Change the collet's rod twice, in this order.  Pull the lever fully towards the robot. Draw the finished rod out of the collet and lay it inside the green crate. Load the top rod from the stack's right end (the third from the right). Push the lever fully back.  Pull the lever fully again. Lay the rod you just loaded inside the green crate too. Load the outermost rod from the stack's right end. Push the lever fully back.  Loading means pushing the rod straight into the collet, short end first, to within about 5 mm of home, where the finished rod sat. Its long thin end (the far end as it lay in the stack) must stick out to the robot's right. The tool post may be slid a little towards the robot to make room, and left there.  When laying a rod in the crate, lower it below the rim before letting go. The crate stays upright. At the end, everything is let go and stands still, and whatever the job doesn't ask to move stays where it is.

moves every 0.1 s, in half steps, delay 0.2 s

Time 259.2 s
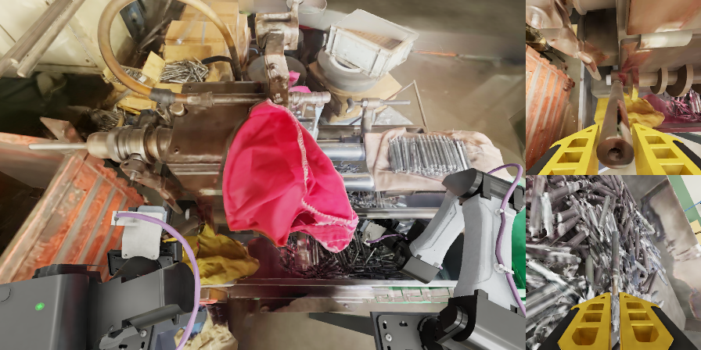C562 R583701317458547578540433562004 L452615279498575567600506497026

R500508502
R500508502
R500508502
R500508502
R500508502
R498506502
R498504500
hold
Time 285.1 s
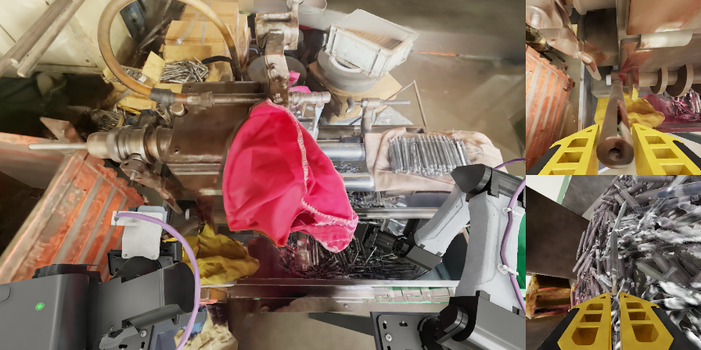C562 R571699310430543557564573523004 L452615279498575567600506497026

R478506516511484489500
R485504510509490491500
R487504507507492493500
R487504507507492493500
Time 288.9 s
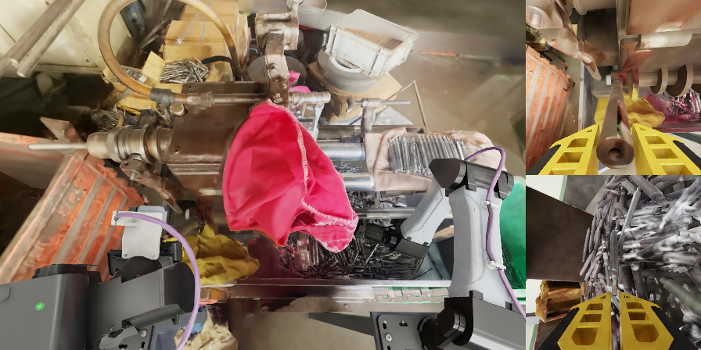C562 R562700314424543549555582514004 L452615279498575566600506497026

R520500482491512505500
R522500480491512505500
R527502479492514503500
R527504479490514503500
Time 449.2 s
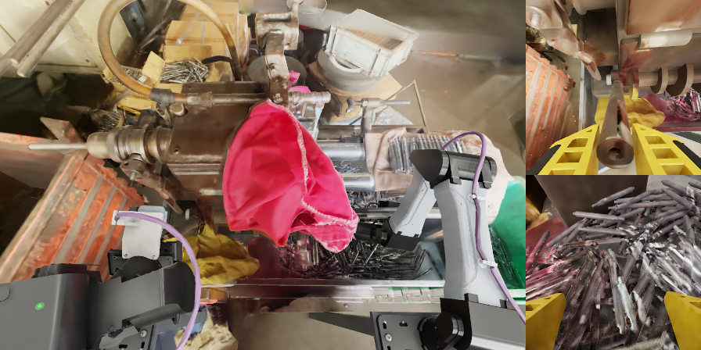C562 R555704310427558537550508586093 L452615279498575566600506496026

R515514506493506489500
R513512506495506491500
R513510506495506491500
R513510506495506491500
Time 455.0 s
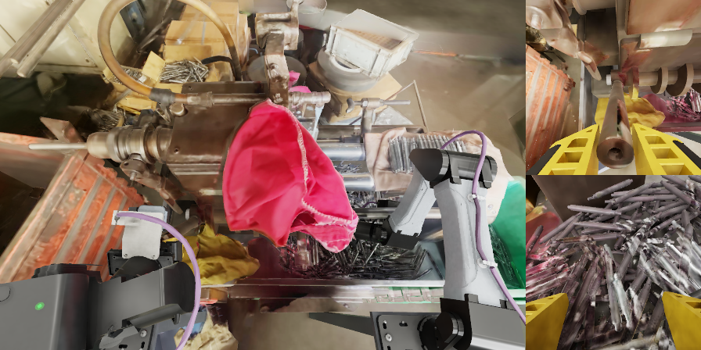C562 R556704311430561537551506586085 L452615279498575566600506496026

R522528480481512486494
R522528480481512488494
R523528478481512488494
R521528478481512488494
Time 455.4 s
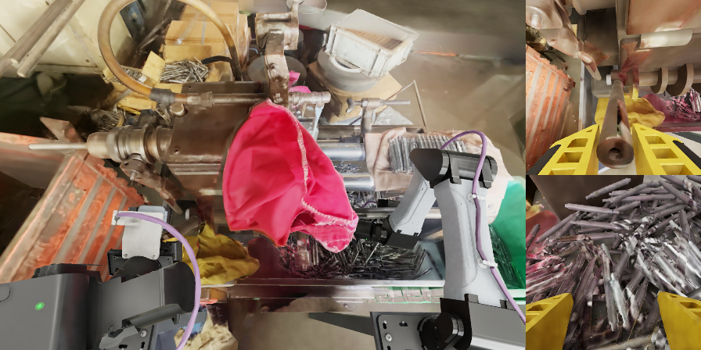C562 R556705311430561538551505586077 L452615279498575566600506496026

R521528478481512488494
R521528476479512490494
R521528476479512490500
R519528474479512490500
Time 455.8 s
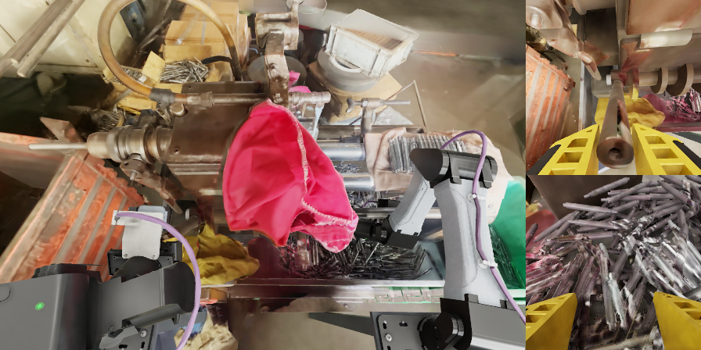C562 R557705312431561538551504586068 L452615279498575566600506496026

R517528474479512490500
R519526474479512490500
R519526474479512490500
R519528474479512490500
R519526474479512490500
R500500500500500500500
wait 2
R504502500
R491488491501496510500
R478474483502492522500
R468466464496488534500
R458458447493484544500
R483462454495494542500
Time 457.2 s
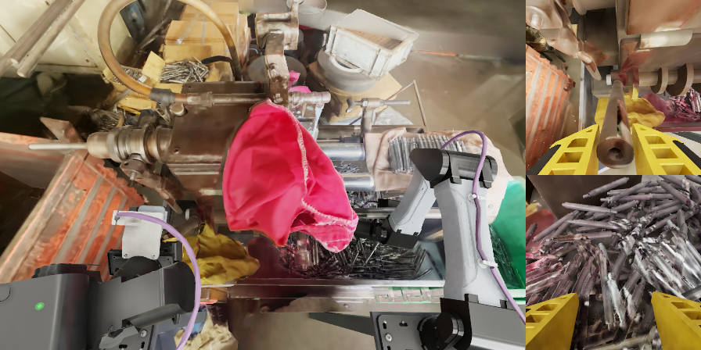C562 R556704312430560538551505586067 L452615279498575566600506496026

R510470465498504538500
R515478472499506530500
R523482478501510526500
R518486480503508525500
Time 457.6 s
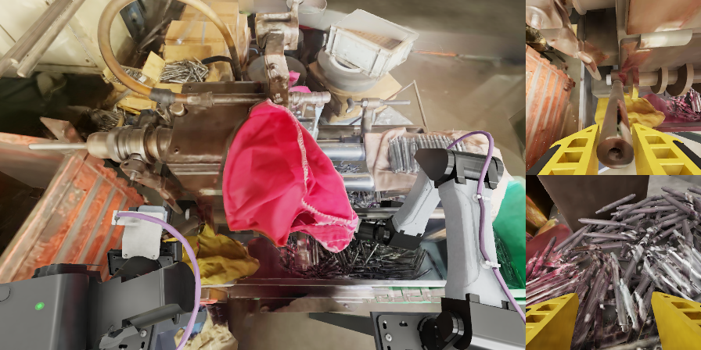C562 R557701310424553539552512585067 L452615279498575566600506496026

R520486482506510523500
R514488481506506521500
R510490481508504521500
R508490483510504519500
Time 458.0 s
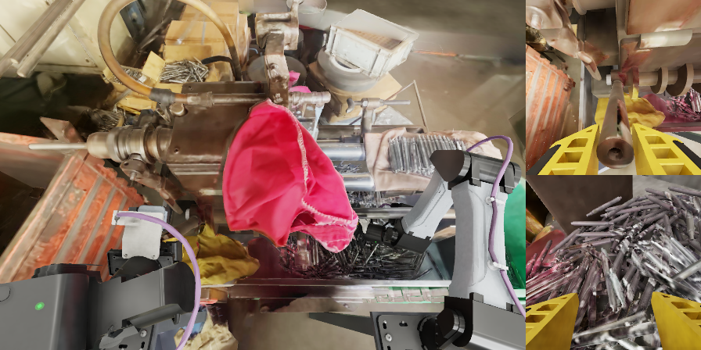C562 R561700310425551542556515581067 L452615279498575566600506496026

R510492483510506519500
R510492483510506519500
R510494483510506519500
R510494483510506517500
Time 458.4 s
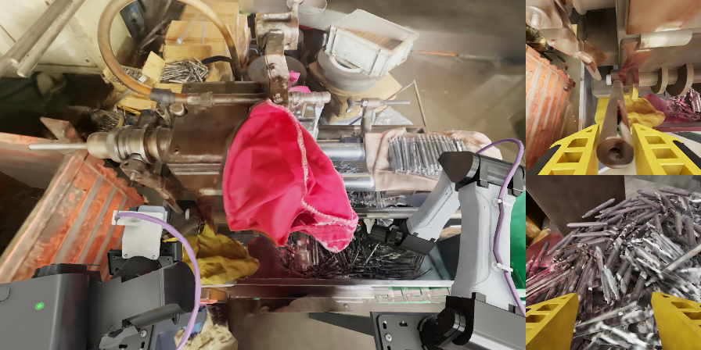C562 R564700310426550545559516579067 L452615279498575566600506496026

R506494483512504517500
R498494482512500517500
R494494481510500515500
R490494481510498515500
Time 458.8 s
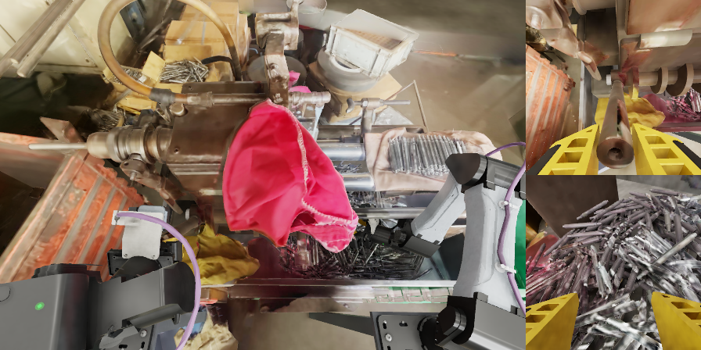C562 R567699310427548549562516576067 L452615279498575566600506496026

R490496481510498515500
R490496481510498515500
R490496481510498515500
R490496481510498515500
R490496481510498515500
R488496481506496515500
R482498480502494514500
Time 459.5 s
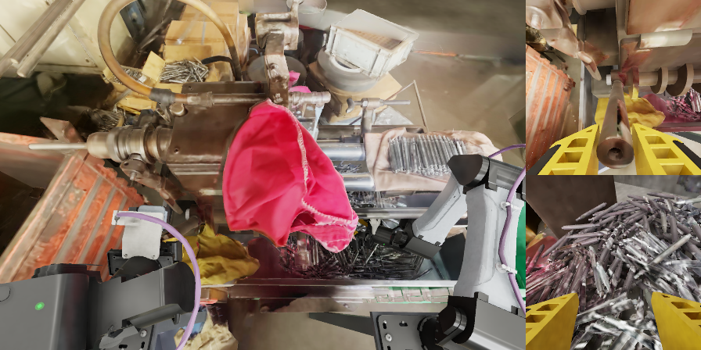C562 R568699311428546552563514576067 L452615279498575566600506496026

R480498482497494512500
R482500484495496509500
R482502484493496509500
R482502484493496509500
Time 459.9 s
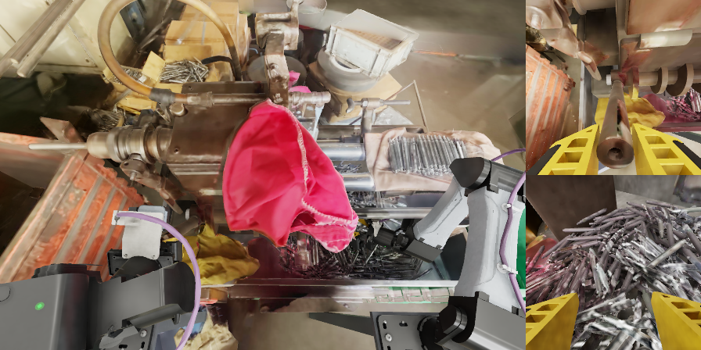C562 R568698310427543553562512577067 L452615279498575566600506496026

R482502482491496511500
R482504480491496511500
R464510478491490509526
R448514476491486509526
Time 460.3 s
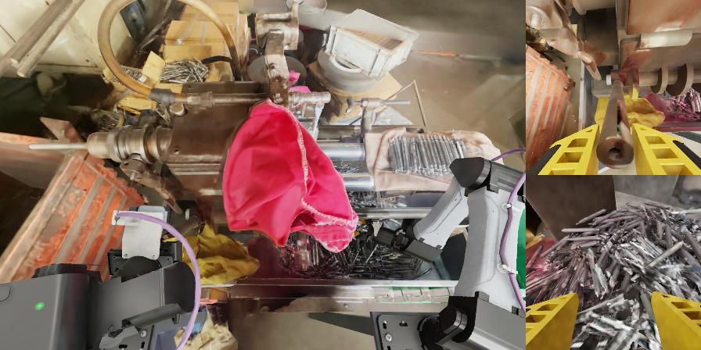C562 R568698311427542553562511577067 L452615279498575566600506496026

R448516476491486509514
R449516484493486505500
R458512493494488503500
R464510500496490502500
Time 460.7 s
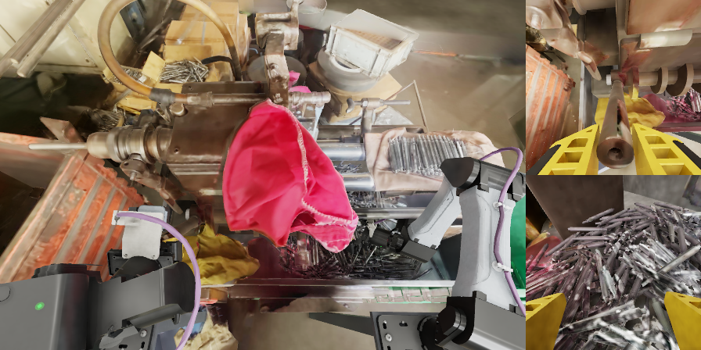C562 R564700309424542549558509581092 L452615279498575566600506496026

R470512501494492501500
R476514499492496499500
R478518500490498499500
R478520498488498497500
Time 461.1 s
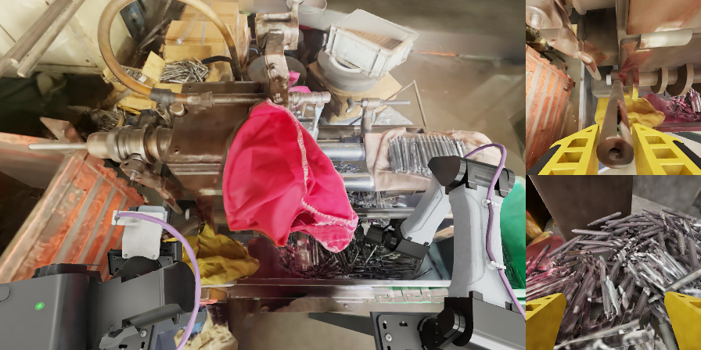C562 R560699312422541547553504584092 L452615279498575566600506496026

R480520502489500495500
R486520498488500497500
R490518497488502499500
R493516493490502499500
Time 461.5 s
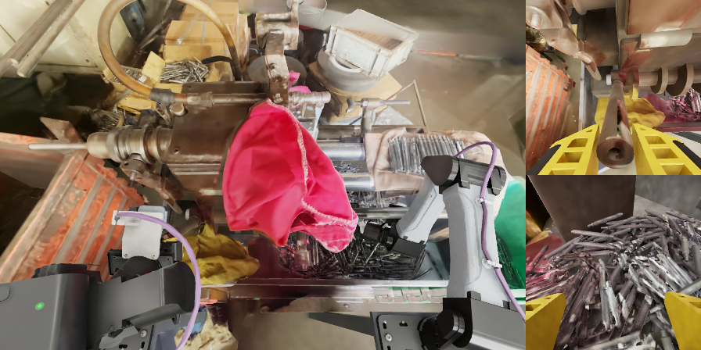C562 R558700313422542546552504585092 L452615279498575566600506496026

R493516491488502499500
R491516491488500499500
R491516491490500499500
R491514489490500499500
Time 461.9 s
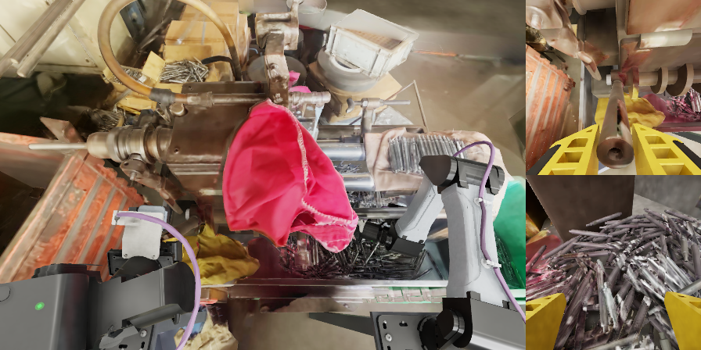C562 R558700313422542547553504585092 L452615279498575566600506496026

R491514489490500499500
R491514489490500501500
R491514489490500501500
R491514489490500499500
R491514489490500499500
R491514489490500501500
R491520491486502496500
R491524491485502494500
R491528491485504492500
R489530491483504490500
R491532491481504490500
R491532489481504490500
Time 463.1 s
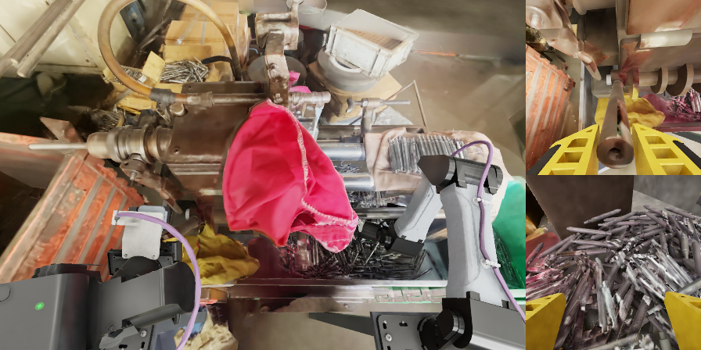C562 R558701314424545547554503584092 L452615279498575566600506496026

R493528489483504494500
R493524487484504496500
R493520487486502498500
R493518487486502498500
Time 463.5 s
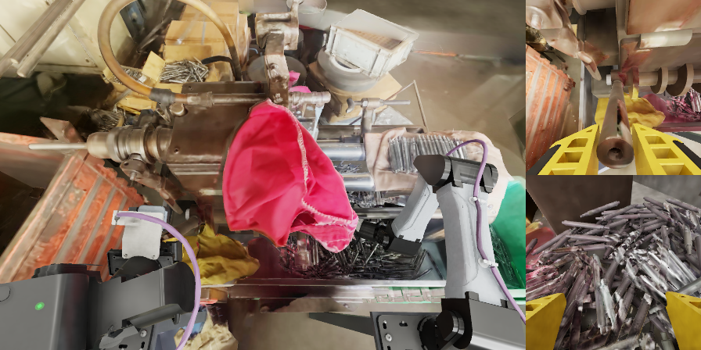C562 R558703314426549547555503584092 L452615279498575566600506496026

R492518485486502498500
R492518485486502498500
R492518485486500500500
R492518485486500500500
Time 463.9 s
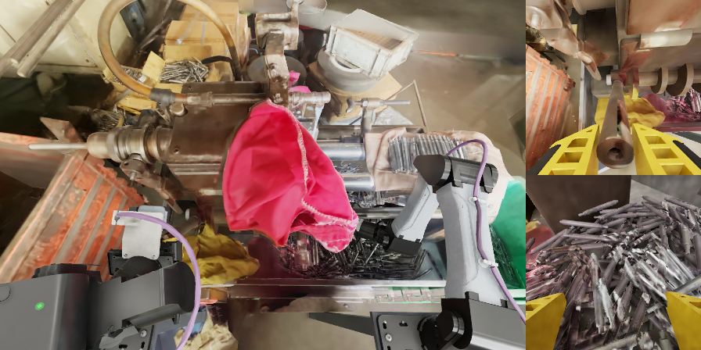C562 R558703314427549547555503583092 L452615279498575566600506496026

R490518485486500500500
R490518483486500500500
R490518483486500500500
R490518485486500500500
R490518485486500500500
R486520480484500500500
R483522476482498500500
R485524474480498500500
R487526472476500499500
R491526475478502500500
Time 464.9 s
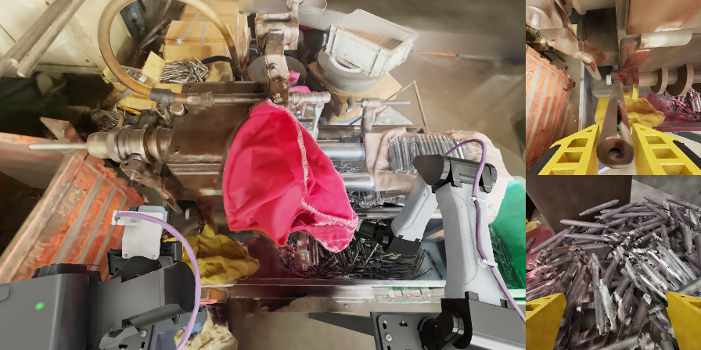C562 R557703314426549546554503584092 L452615279498575566600506496026

R491526475478502500500
R491524477480500500500
R489524477480500502500
R489522475480500502500
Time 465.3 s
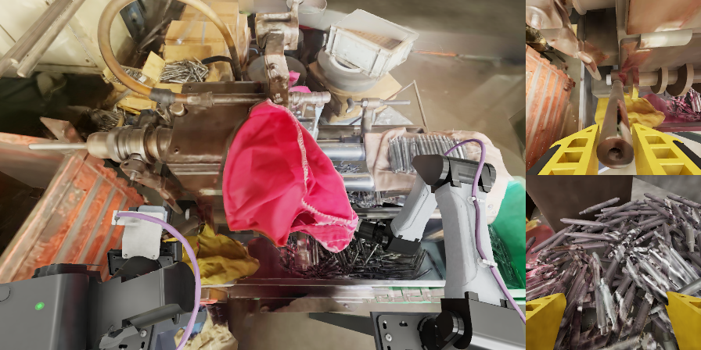C562 R558703314427550546555503584092 L452615279498575566600506496026

R489522475480500502500
R489522473480500502500
R489522475480500502500
R489522475480500502500
R489522475480500502500
R489522475480500500500
R489522475480500500500
R491520477482500500500
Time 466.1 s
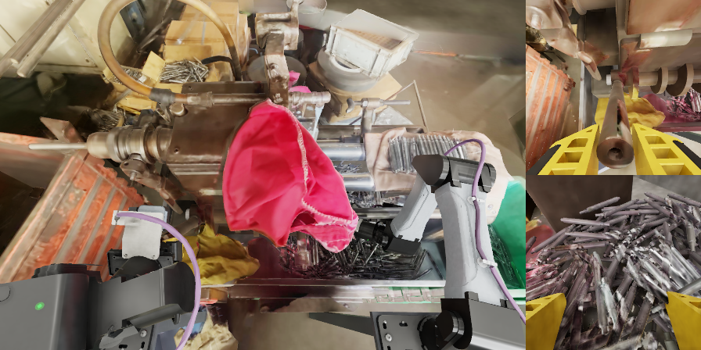C562 R557704313427551545555504584092 L452615279498575566600506496026

R492520479482502500500
R492520479482502500500
R492520479482502500500
R492520479482502500500
R492520479482502500500
R492520479482502500500
R492520479482502500500
R492520481482502500500
R494520481484502500500
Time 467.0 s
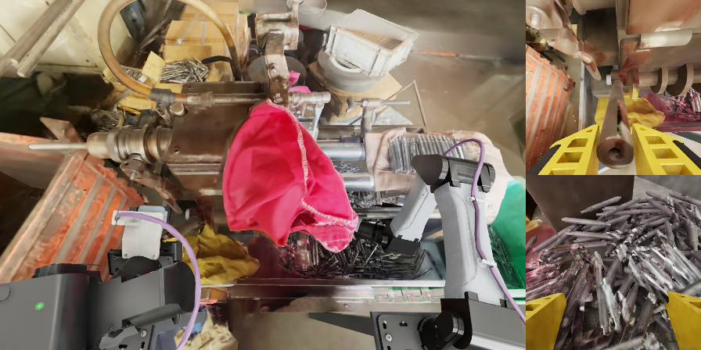C562 R557704313427551545554504584092 L452615279498575566600506496026

R496518481484502500500
R496518479484502500500
R496518477482502500500
R500522478480504498500
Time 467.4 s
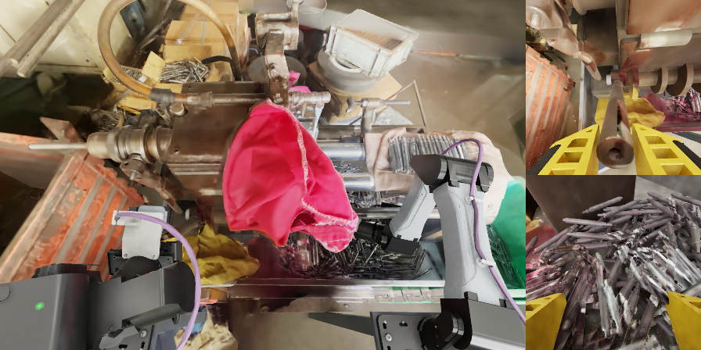C562 R556704313426551545554504584092 L452615279498575566600506496026

R502526478478506498500
R504528478478508496500
R507532477477508493500
R507532477477508493500
R505530476476508495500
R505530476476508495500
R505530476476508495500
R505530476476508495500
R505530476476508495500
R505530476476508495500
R505530476476508495500
R505530476476508495500
R505530476476508495500
R505530476476508495500
R505530476476508495500
R505530476476508495500
R510530479476510495495
R516530480476512495495
R519530478476512495495
R521530476476514495495
R521528476476514495495
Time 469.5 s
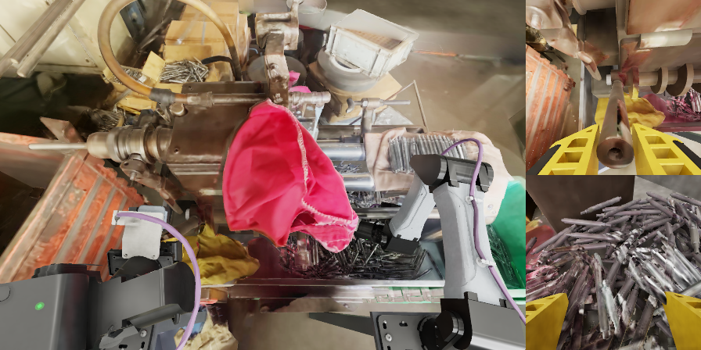C562 R557704314427551545554504584087 L452615279498575566600506496026

R515524477480510496495
R514522479480510496495
R514522481482510496495
R514522481482508498495
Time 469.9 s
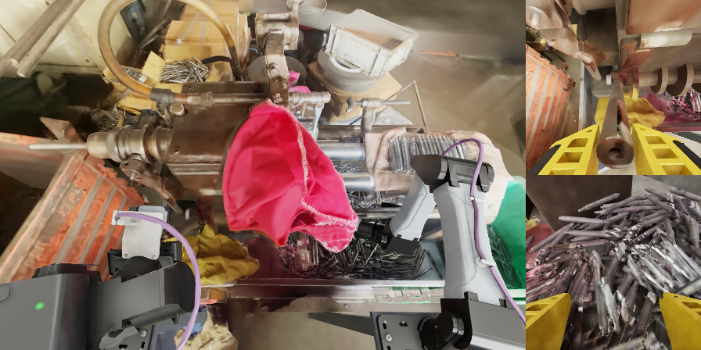C562 R557704314428552545555505583080 L452615279498575566600506496026

R512522481482508498495
R512522479482508498495
R511522477482508498495
R511520477482508498495
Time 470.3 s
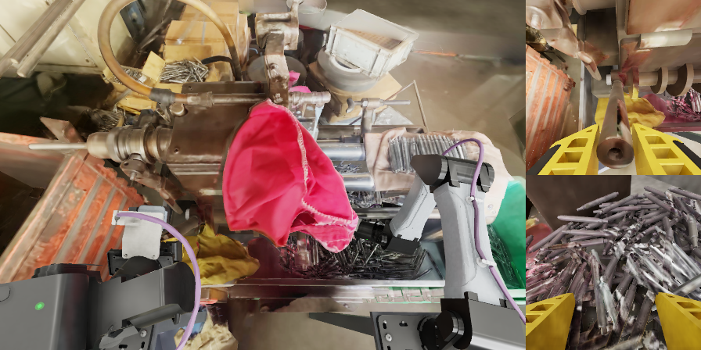C562 R557705314428553545556505583073 L452615279498575566600506496026

R510520479482508498500
R510520479482508498500
R510520479482506498500
R510520479482506498500
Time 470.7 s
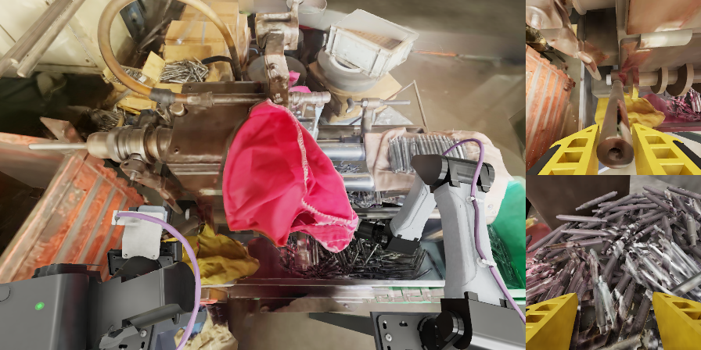C562 R558705314428553546556506582068 L452615279498575566600506496026

R508520479482506498500
R508520479482506498500
R508520479482506498500
R502508480489502505500
R496498483495498509500
R490486485500494514500
R483476488506490519500
R485476488506492519500
R485478490506492517500
R487480492508492515500
R489480495509492513500
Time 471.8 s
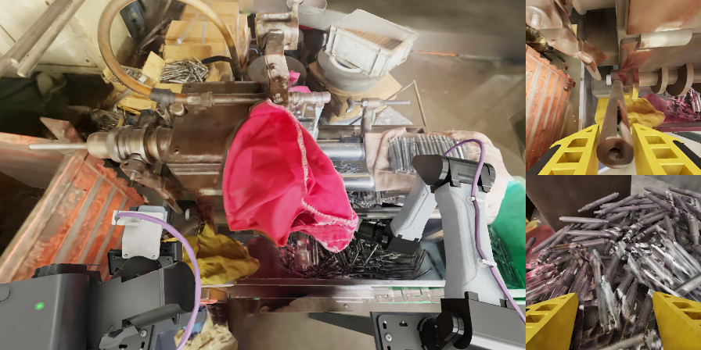C562 R557704313427552545556508582068 L452615279498575566600506496026

R489480495509492513500
R489480495509492513500
R489480495509492513500
R489480495509492513500
R488480497509492513500
R488480497509492511500
R492482499509494511500
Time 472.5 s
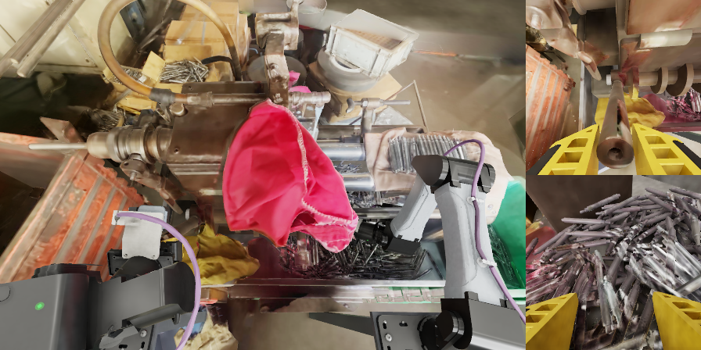C562 R557704313426551544555509583068 L452615279498575566600506496026

R492482499509494509500
R492482501509494509500
R492482499509494509500
R492482499509494509500
R492482501509494509500
R492482499509494509500
R492482501509494509500
R492482499509494509500
R492482499509494509500
R492482499509494509525
R494482501509494509525
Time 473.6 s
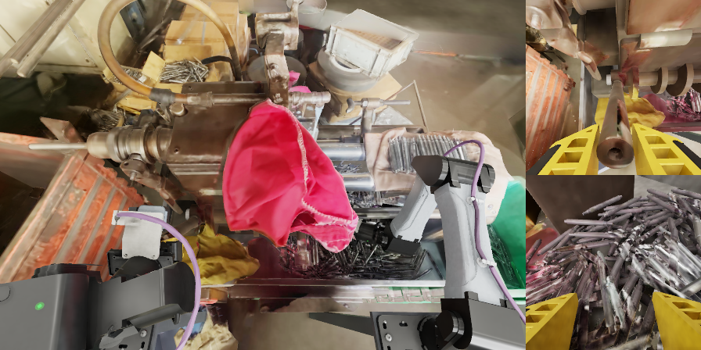C562 R557704312425550544555509583068 L452615279498575566600506496026

R494484501507494507513
R496486502508496505500
R498486504508496505500
R498486504508496505500
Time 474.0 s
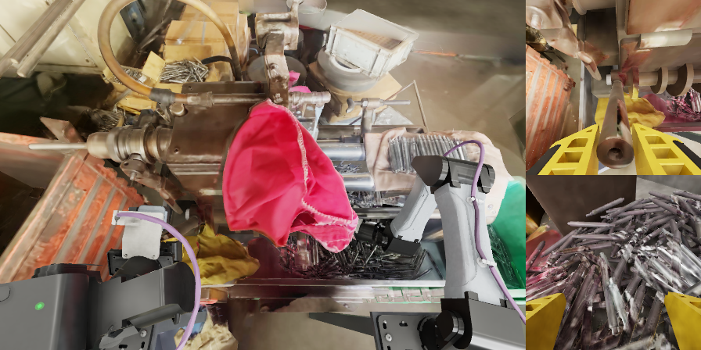C562 R556704312424549543554510583092 L452615279498575566600506496026

R496486504508496505500
R498486504508496505500
R498486504508496505500
R498486504508496505500
R498486504508496503500
R498486504508496503500
R498486504508496503500
R498486504508496503500
R498486504508496503500
R498486504508496503500
R498488504508498503500
R498490504506498503500
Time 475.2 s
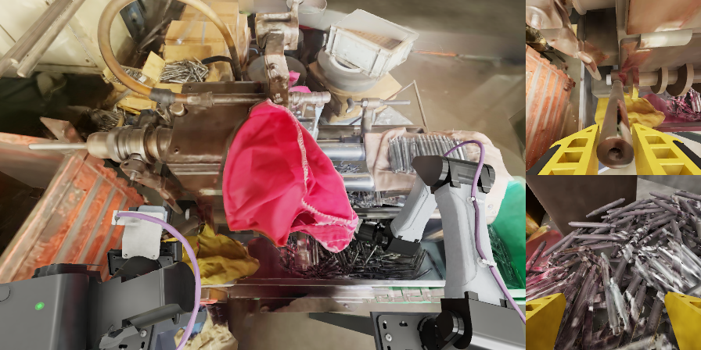C562 R556703312424548543554511584092 L452615279498575566600506496026

R500492504
R500492504
R500494504
R500494504
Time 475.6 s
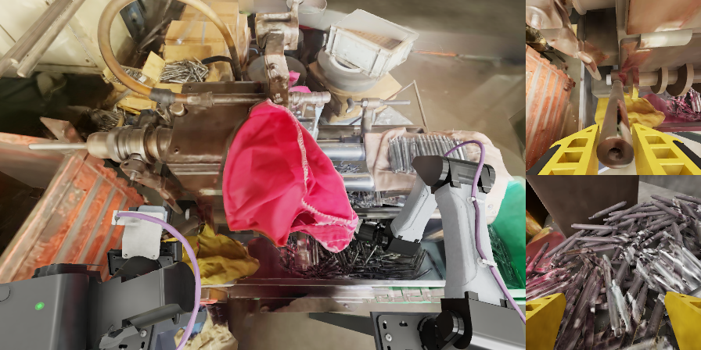C562 R556703311423547543553511584092 L452615279498575566600506496026

R500494504
R501494506
R502494504
R500494504
R500494504
R500494504
R500494504
R497492510508498497500
R494490513513496495500
R494492517513496493500
R496496518513498491500
R496502518509500489500
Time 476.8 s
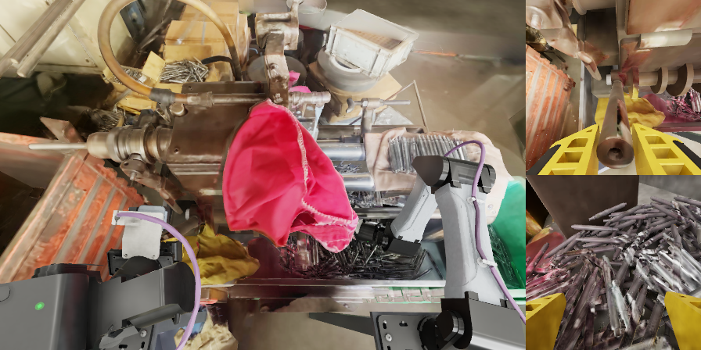C562 R556702312423546544553509584092 L452615279498575566600506496026

R500508516506502487500
R506514515502506486500
R512518515498510484500
R513516513498508486500
